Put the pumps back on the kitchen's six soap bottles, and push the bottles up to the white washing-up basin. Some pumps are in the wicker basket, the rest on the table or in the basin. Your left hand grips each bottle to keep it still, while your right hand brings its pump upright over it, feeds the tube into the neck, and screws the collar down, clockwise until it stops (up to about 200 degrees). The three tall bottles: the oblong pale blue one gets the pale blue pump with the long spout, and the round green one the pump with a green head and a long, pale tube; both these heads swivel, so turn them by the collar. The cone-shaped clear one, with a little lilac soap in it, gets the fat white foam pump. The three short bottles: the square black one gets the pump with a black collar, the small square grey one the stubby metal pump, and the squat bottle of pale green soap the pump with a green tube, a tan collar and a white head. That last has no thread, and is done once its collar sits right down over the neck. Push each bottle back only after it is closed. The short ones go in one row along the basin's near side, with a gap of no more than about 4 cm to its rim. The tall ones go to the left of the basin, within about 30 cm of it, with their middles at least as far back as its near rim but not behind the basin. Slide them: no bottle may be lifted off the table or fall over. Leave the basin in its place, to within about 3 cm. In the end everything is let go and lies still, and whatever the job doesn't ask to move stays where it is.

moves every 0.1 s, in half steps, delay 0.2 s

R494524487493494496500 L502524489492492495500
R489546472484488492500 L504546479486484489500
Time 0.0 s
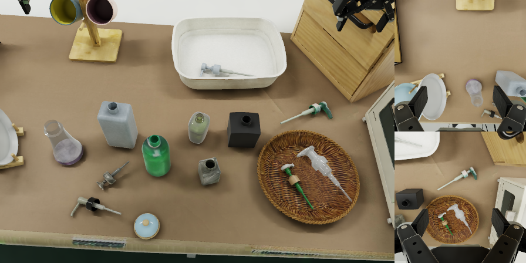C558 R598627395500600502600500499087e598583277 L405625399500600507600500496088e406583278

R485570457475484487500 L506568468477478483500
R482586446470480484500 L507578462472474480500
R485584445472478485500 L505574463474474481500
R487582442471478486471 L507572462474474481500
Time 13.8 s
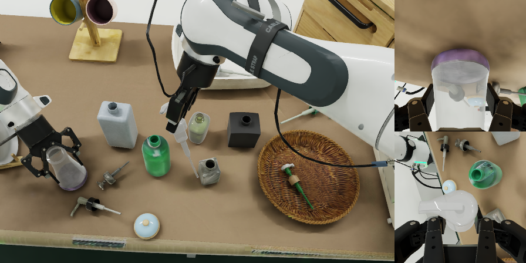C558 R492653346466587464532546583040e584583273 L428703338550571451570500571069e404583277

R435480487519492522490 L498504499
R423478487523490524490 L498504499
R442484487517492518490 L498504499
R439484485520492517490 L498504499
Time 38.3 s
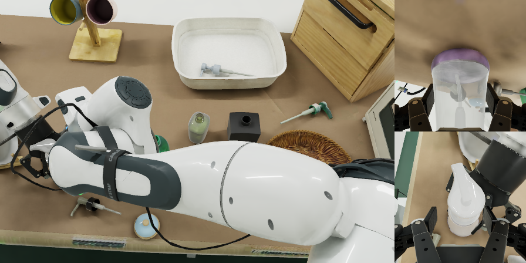C558 R424679338437578502504501600068e555595270 L427703338549572451570500571069e404583276

R487494509 L502500504
R489496507 L502500504
R491498506 L502500504
R495500504 L502500504
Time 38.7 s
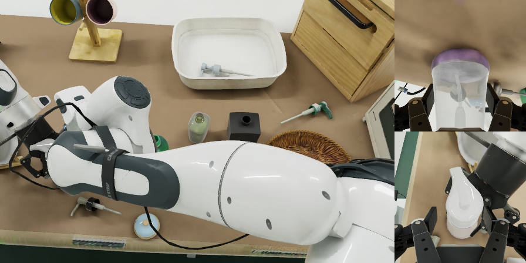C558 R423678339436577502504500600068e554596271 L427703338549572451570500571069e404583276

L502500504
L502500504
L502500504
L502500504
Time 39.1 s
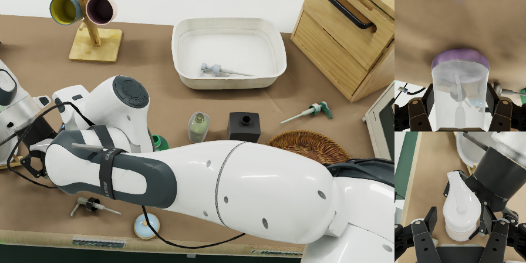C558 R422678339436577503504500600068e553596271 L427703338549572451570500571069e404583276

L502500504
L502500504
L502500504
L502500504
L502500504
L502500504
L502500504
L502500504
L502500504
L502500504
L502500504
L502500504
L502500504
R503498499500500500460 L502500504
R503498499500500500460 L502500504
R503498499500500500460 L502500504
R503498499500500500460 L502500504
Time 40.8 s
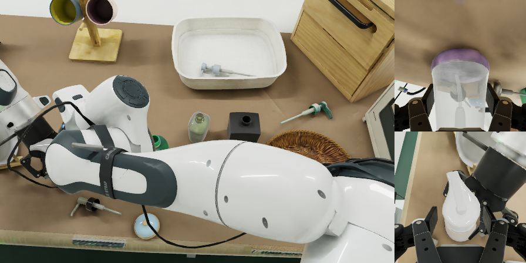C558 R422678340436577503504500600049e553596271 L427703338549572451570500571069e404583276

R502500497500500500460 L502500504
R502500497500500500460 L502500504
R502500497500500500460 L502500504
L502500504
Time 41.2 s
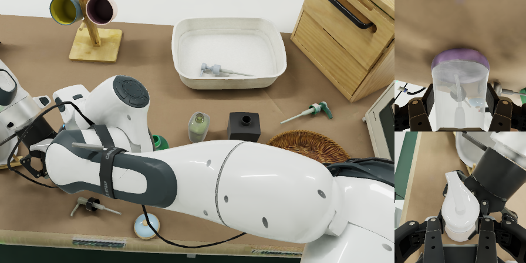C558 R422678340436577503504500600041e553596271 L427703338549572451570500571069e404583276

L502500504
L502500504
L502500504
L502500504
L502500504
L502500504
L502500504
L502500504
L501500506
L501500506
L501500506
L501500506
R500504500500504500490 L501500506
R500508500500508500490 L500500504
R500510500498520499490 L500500504
R499510502498530499490 L500500504
R501510503499538497490 L500500504
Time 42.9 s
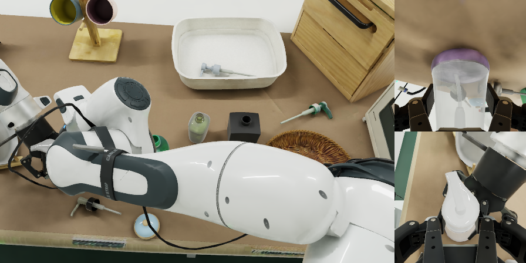C558 R422678340435576505507500600041e554596270 L427703337549572451571500571069e404583276

R501510503499542497490 L500500504
R501510503500544496490 L500500504
R501510503498546496490 L500500504
R502510501498546496490 L500500504
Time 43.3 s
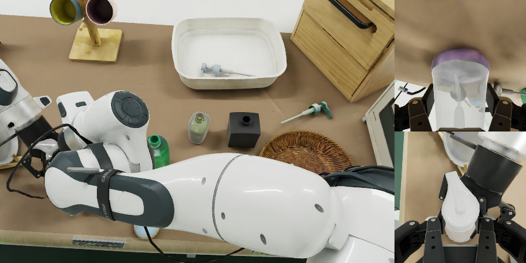C558 R423678340437576516525500597041e553595266 L427703337549572451571500571069e404583276

R501510503499546497490 L498500506
R500510504500544496490 L498500506
R497510505502544497490 L497502508
R496512507502546497490 L497502508
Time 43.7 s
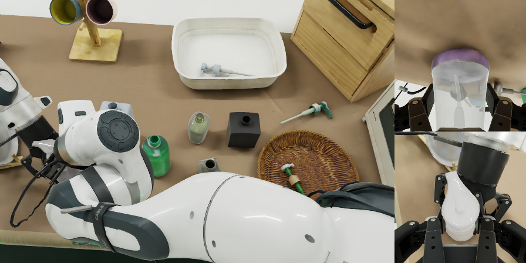C558 R423678340442576528545501589041e550595260 L428703337549571450571500570069e404583276

R496510507501546498490 L496502510
R496510507502546497490 L496502510
R496510507502546497490 L496502510
R496510507502546497490 L496502510
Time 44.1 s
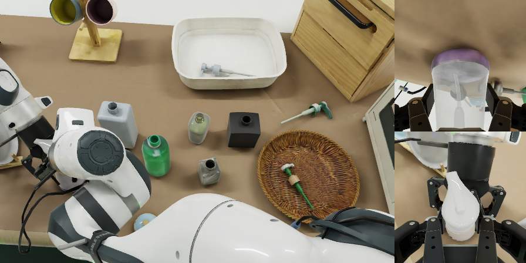C558 R424678340449576539563502578041e547597253 L428703337549571450571500570069e404583276

R494510506503548495490 L496502510
R494510506502548494490 L495502508
R492510505502550494490 L494502510
R491510506504550493490 L494502510
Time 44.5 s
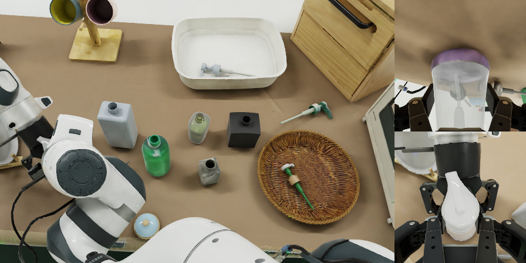C558 R425678341457576548577503564041e543600245 L428703337549571450571501571069e404583276

R491510506504552493490 L494502510
R492510505506552494490 L495502508
R492510505507552493490 L495502508
R492510505509552494490 L495502508
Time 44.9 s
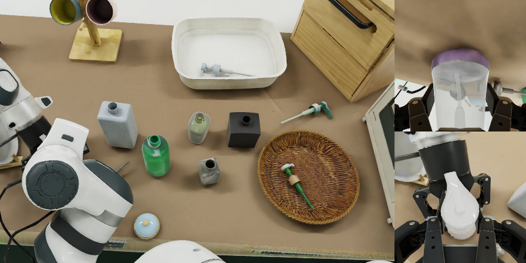C558 R425678341468578554588504547041e539605239 L428703337549571450571501571069e404583276

R492510505510552492490 L495502508
R491510504511548493490 L495502508
R500500500500500500490 L495502508
R500500500500500500490 L496502507
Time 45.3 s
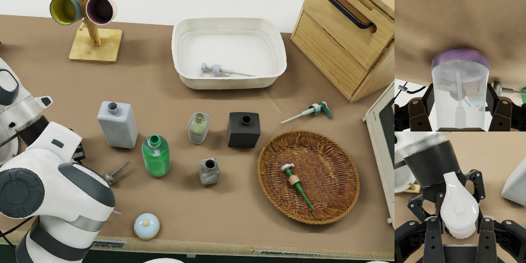C558 R426679341480579558596503528042e535610237 L428703337549571450571500570068e404583276

R501498498 L494502506
R500498496 L494502506
R498498496 L492502505
R498498496 L492502505
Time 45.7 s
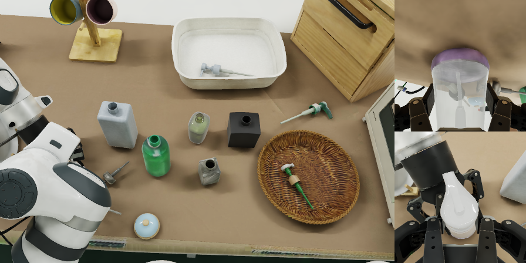C558 R426679342480579558596504528041e535611236 L428703338550571450571500571068e404583276

R499498497501506498490 L492502505
R499500497501510498490 L492502505
R499500497501518498490 L492502505
R500500496501526498490 L492502505
R499502497501534498490 L492502505
R499502497502538497490 L492504505
R496502500505536496490 L493504503
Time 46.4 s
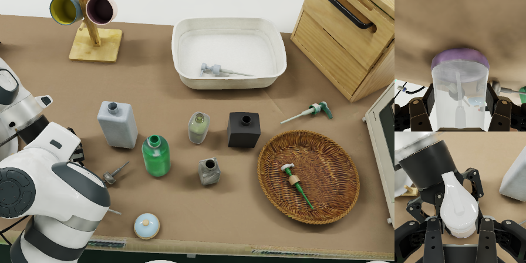C558 R426678341482580557597505522041e534611237 L428703338550571450571500571068e404583276

R496502500508532495490 L493504503
R494502501508526495490 L493504503
R494502498508520495490 L492504502
R493504500507516497490 L492504502
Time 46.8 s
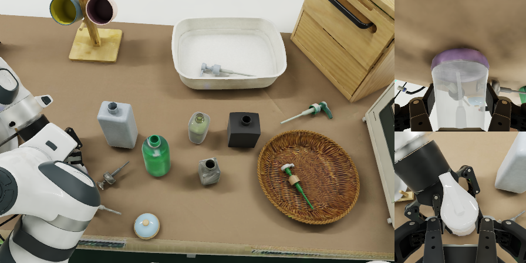C558 R427678341489581558599505512041e533613237 L428703338550571451571500571067e404583276

R493504500508514498490 L492504502
R493504500508512498490 L492504502
R493504500508512498490 L492504502
R493504500508512498490 L492504502
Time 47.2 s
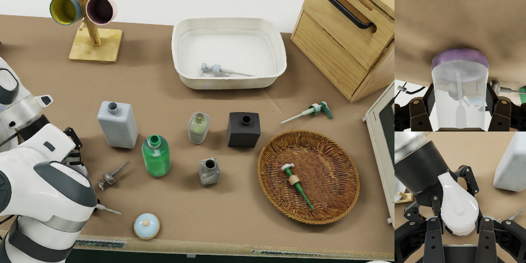C558 R427678341490581558599505511041e532614237 L428703338550571451571500571067e404583276

R493504500508512498490 L492504502
R493504500508512498490 L492504502
R493504500508512498490 L492504502
R493504500508512498490 L492504502
R493504500508512498490 L492504502
R493504500508512498525 L496500502
R493504500508512498525 L500494500
R493504500508512498525 L500494500
R489502498509510496517 L500494500
R483482489509500496500 L500494500
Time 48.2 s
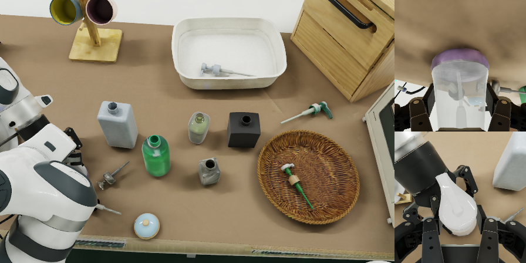C558 R428680342492582557600505507062e532615237 L428703338550571451571500571067e404583276

R480464483508494498500 L500494500
R491438469506482499500 L500494500
R503416457506472499500 L500494500
R506422457501472498500 L500494500
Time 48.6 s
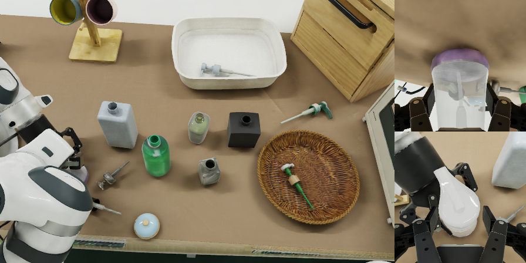C558 R427679341493580560600504507066e531616235 L428703338550571451571500571067e404583276

R523420453498462499500 L500494500
R534420453496454500500 L500494500
R536438461496458500500 L500494500
R554446463493460500500 L503494514501502503490
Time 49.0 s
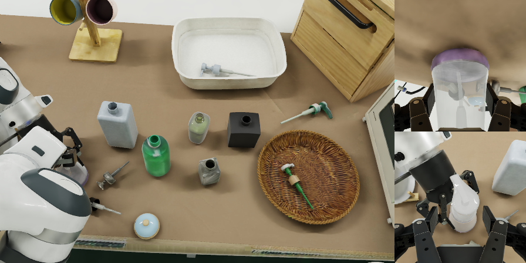C558 R427667337486577562598503519066e536610233 L428703338550571451571500571067e404583276

R568450467493462500500 L505496529501506503490
R567458469493464500500 L506496535502508501490
R575460472491464499500 L510496551499512502490
R578462474491464499500 L513496562499516502490
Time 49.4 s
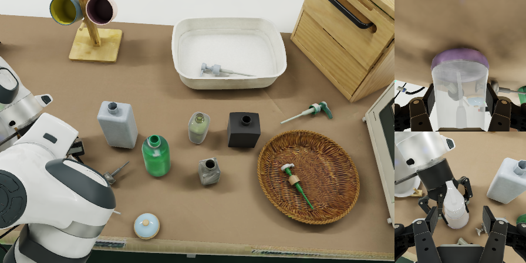C558 R434658336479577560595502531066e546600232 L428703340549572451571499571067e404583277

R574468476490466501500 L513496562497518501490
R574484492489466498500 L512496564496518500490
R571500507487464494500 L509496565496516500490
R562508518487466494500 L506496561496514500490
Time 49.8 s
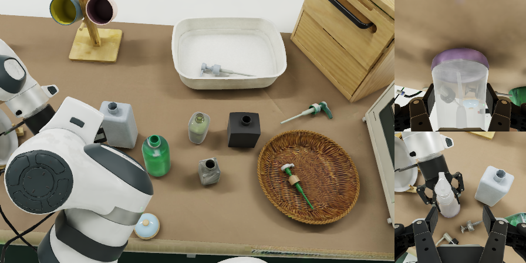C558 R446650337475578558592500539066e558590234 L430703348547573450574499568067e405585283

R553516531488468493500 L505496560497512498490
R548520540488468493500 L504498557497510498490
R544522549489468491500 L506498558497508498490
R531516541493472493500 L506498546497508498490
